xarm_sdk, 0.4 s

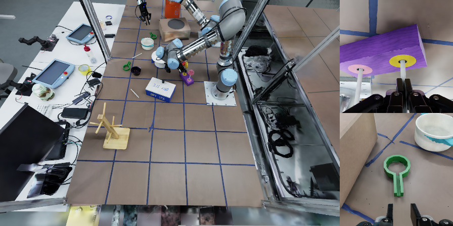R 690 -470 77, -35 62 -70, 87 49 -1, 27. L 303 193 77, -70 -14 -70, 19 -98 1, 7. Camera 467 1124 1014, -4 -47 -88, -100 -2 5
right.set_servo_cartesian([690.1, -470.2, 77.3, -179.6, -45.2, 118.8])
right.set_gripper_position(260)
left.set_servo_cartesian([303.2, 193.0, 77.0, 179.5, 45.7, 10.4])
left.set_gripper_position(67)

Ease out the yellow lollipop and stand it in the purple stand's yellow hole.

right.set_gripper_position(254)
left.set_servo_cartesian([303.2, 193.1, 72.4, 179.5, 45.6, 10.4])
left.set_gripper_position(0)
